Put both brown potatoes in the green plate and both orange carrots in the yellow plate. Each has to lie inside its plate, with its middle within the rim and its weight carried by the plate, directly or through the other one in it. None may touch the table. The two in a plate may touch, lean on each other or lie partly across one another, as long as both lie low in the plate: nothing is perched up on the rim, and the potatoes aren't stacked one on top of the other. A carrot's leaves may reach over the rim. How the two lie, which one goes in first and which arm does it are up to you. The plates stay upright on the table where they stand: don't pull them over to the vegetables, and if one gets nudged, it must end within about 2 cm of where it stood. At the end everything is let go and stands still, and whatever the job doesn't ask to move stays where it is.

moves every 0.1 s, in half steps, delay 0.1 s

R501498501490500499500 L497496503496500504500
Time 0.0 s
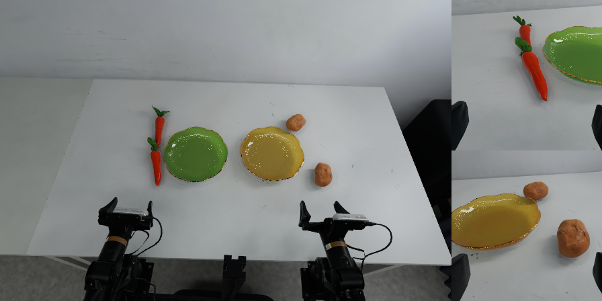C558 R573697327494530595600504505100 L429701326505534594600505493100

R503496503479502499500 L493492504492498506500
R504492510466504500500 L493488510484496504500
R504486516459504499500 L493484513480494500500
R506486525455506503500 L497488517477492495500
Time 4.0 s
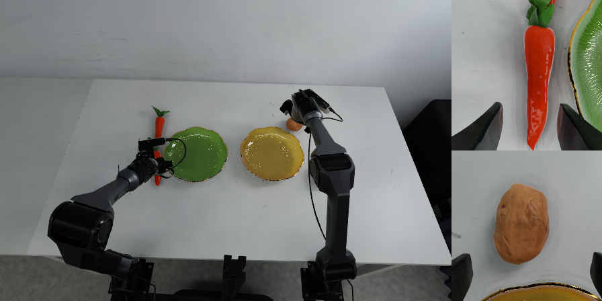C558 R573714416515592535572514432096 L434718366484586548597504524043

R506502517500504494500 L503504511497502503500
R506502514 L503502508
R506500508 L501500507
R504498504
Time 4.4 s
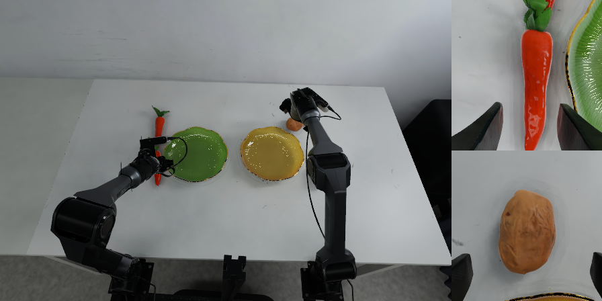C558 R574715419517592535571513431096 L434719367484586548597505523043

R506496503
R506496503
R504496501
R504496501
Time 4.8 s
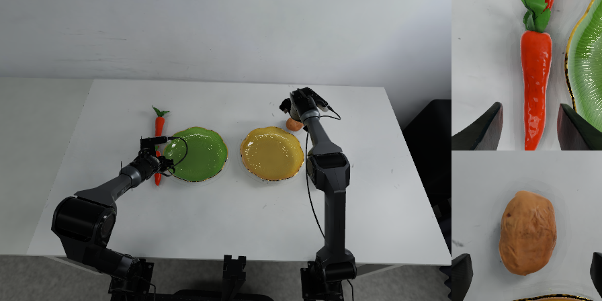C558 R574716419517592534571513430096 L434719368484586548597505523043

R504496501
hold
hold
hold
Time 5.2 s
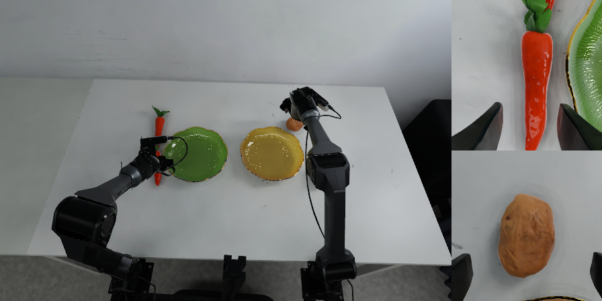C558 R574715419518592534571512430096 L434719368483586548597506523043

hold
R503524511 L501524507497494492500
R507544521 L499542513494492486500
R510554527 L500550517494490483500
R512542523 L500534517498492487500
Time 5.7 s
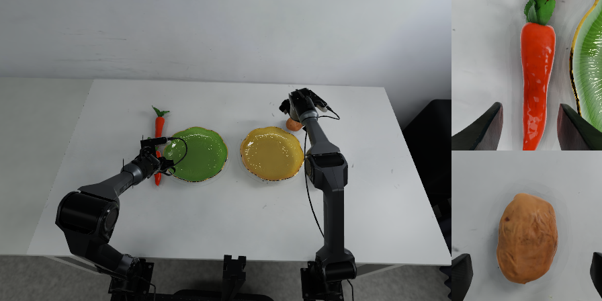C558 R574719420518592533571511430096 L434724368485589544597504526043

R513530521 L502528518501496490500
R512522520506500503500 L502524518503496491500
R510520518507500501500 L502524518503496491500
R510520515 L502520516503496491500
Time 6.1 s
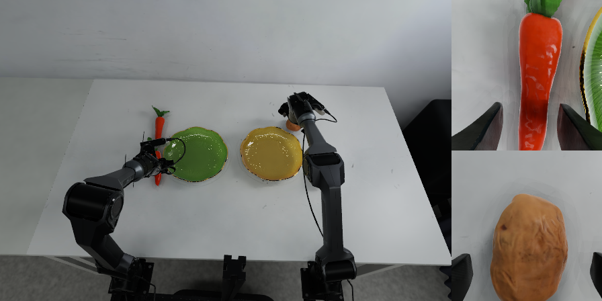C558 R575725423518592534571511430096 L434729369488590541596500529043

R509522511 L500516514503498494500
R510524507 L502512513503498494500
R510524507 L502512513503498494500
R511520508 L502512513503498494500
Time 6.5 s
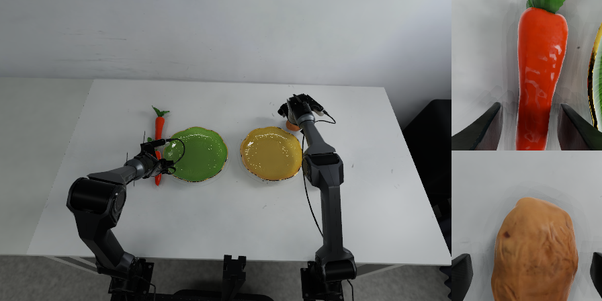C558 R575729424518592535571512431096 L434733370489591540595498530043

R510514510 L502510513504498496500
R510506510503500500460 L500504511504500496460
R509498508503500500460 L502500510506500497460
R509496508504500501460 L500496508504500499472
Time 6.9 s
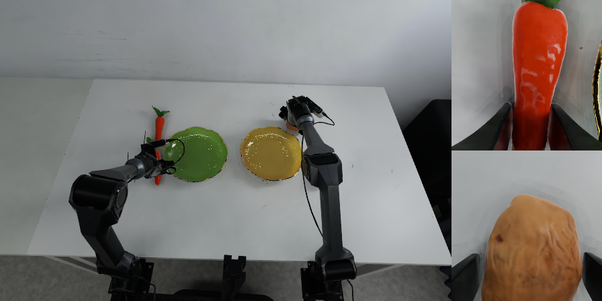C558 R576732425518592534571511431071 L434735371490591539595497531026

R509496506504500501460 L501498507504500499476
R509496506501500501460 L501498507504500499477
R506498503501500501460 L501498507504500499477
R503498500500500500460 L500498506
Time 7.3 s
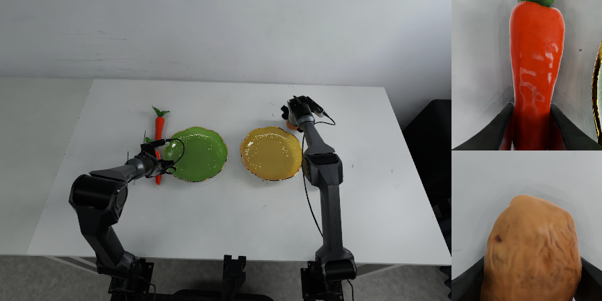C558 R577731425518592535571513430058 L434735371490591540595496531023

hold
hold
hold
hold
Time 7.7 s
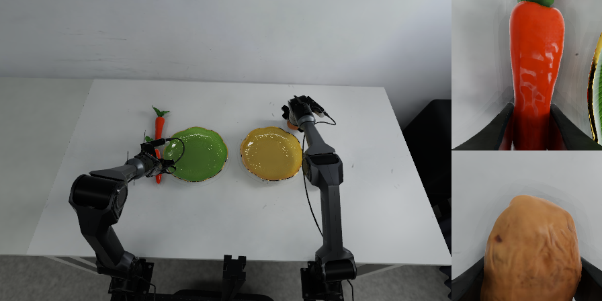C558 R577731426518592535571513430058 L434734372491591541595495531023

hold
R497468497
R496438496
R474402489501490501490
R452376481503482503490
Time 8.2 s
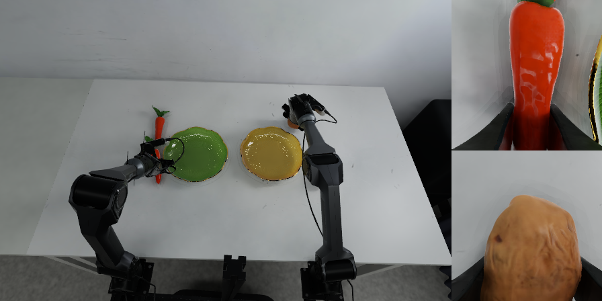C558 R577727425519592534571511431058 L434734372491591541595495531023

R432390475503472503490
R416412474503464503490
R423446475500466503490
R425470471496466501490
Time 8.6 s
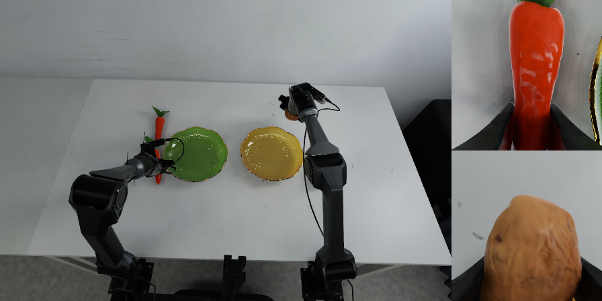C558 R568710423512592538580513442058 L434734372491591541595496531023

R419478471496466501490
R420478470496466501490
R415478470497466503490
R411482468497468503490
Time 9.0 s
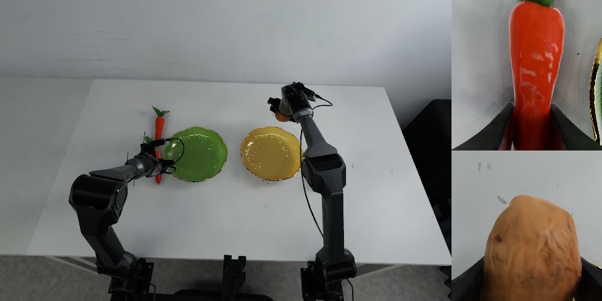C558 R557707419505593537590512457058 L434734372491591541595496531023

R406484467497468503490
R429488475499476501490
R430490474499476501490
R423490470497476503490
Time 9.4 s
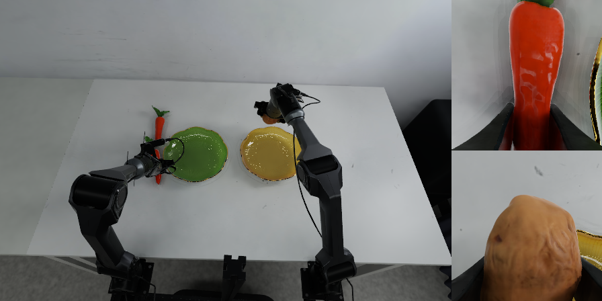C558 R543706415499594535595512472058 L434734372491591541595496531023

R416490466497472503490
R430490471497478503490
R428494468497476503490
R422496465497476503490
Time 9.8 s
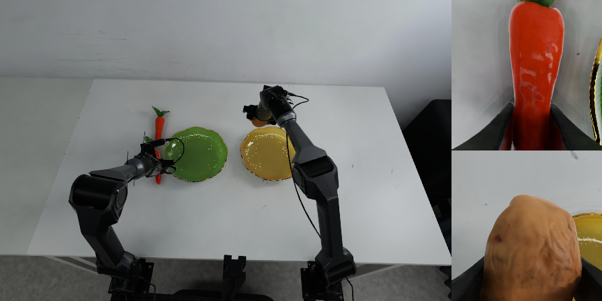C558 R532705411493594534598512485058 L434734372491591541595496531023

R415496464499472501490
R433494471499478501490
R428496468500476503490
R422498468500474503490
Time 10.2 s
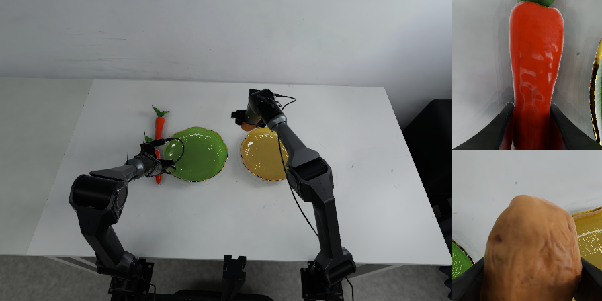C558 R520705407489594531599512499058 L434734372491591541595496531023

R415500467500472503490
R430500474501478504490
R425504474501474504490
R419510474501470504490
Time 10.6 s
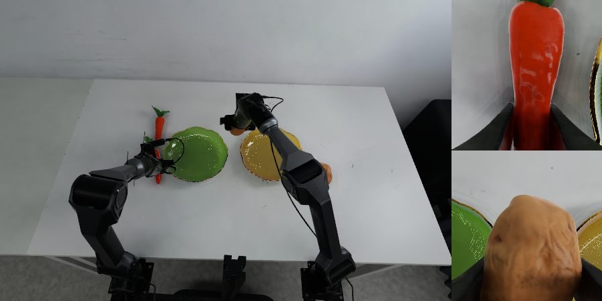C558 R509705402484594529598513512058 L434734372491591541595496531023

R415516473503468503490
R411522471504466504490
R408528471506462506490
R419528477506466506490
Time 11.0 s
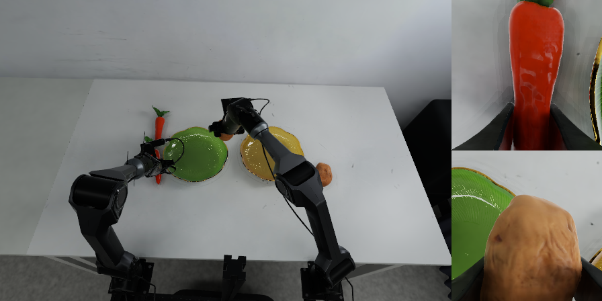C558 R497708398479594527595513529058 L434734372491591541595496531023

R432548478504474504490
R443564481503480503490
R450568482503484503490
R456562485501488501490
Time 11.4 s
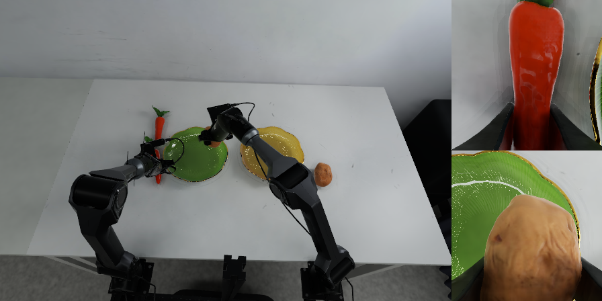C558 R486715395473593526589514544058 L434734372491591541595496531023

R466552489500492503490
R477544495
R484538496
R489534497
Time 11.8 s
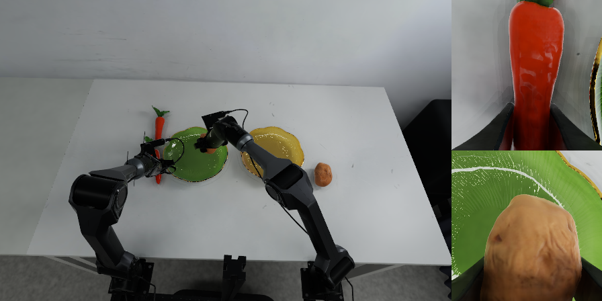C558 R482722394471592526587514548058 L434734372491591541595496531023

R490530496
R489526494
R489526494
R489526494
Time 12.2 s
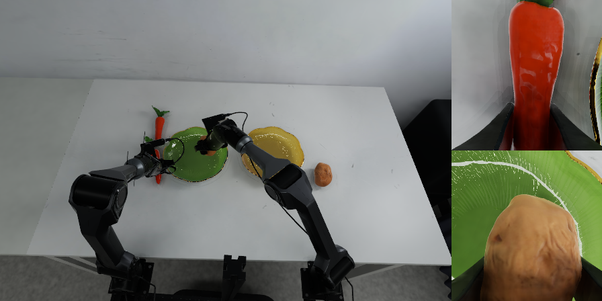C558 R482726394471592526587514548058 L434734372491591541595496531023

R489524494
R490518493
R491514494
R491510494
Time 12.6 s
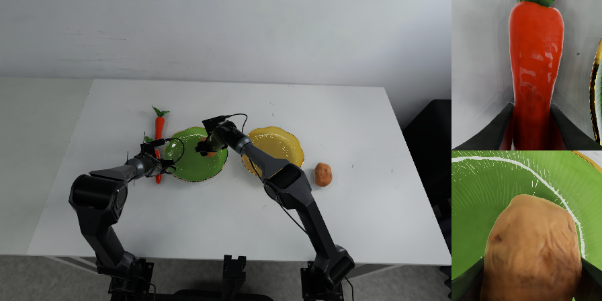C558 R482728394471592526587514547058 L434734372491591541595496531023

R491508494
R491508494
R491508494
R493508496
R496506496
